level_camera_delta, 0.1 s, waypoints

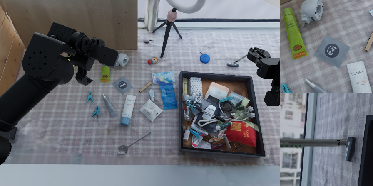R 473 676 503, 3 51 86, -100 8 -1, 12. L -153 664 418, 6 95 32, -37 32 -87, 108. Camera 863, 1 91 42, 100 -2 0

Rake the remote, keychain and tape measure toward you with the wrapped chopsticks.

R502500491500500500488 L500500500500500500500
